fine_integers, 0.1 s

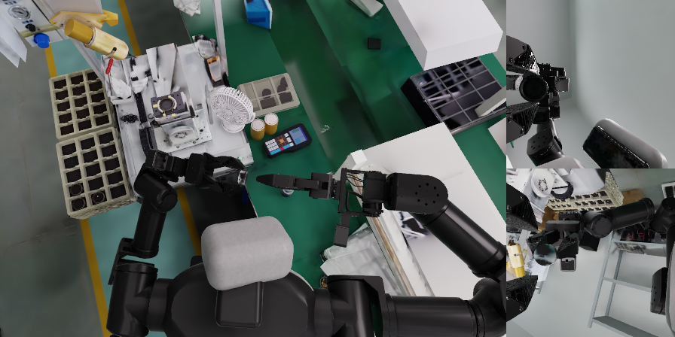R 286 -31 529, 11 98 -18, -22 20 95, 56. L 292 19 520, -26 -82 51, -96 16 -24, 33. Camera 51 -18 1293, 33 1 -95, 6 -100 1
28618,-3089,52922,-1503,22501,18466,5574,29245,1885,51960,5360,-10080,13911,3274

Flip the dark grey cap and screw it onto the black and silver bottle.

28508,-2798,53481,-1954,22601,18217,5529,29120,1911,52477,5230,-10065,13993,2004
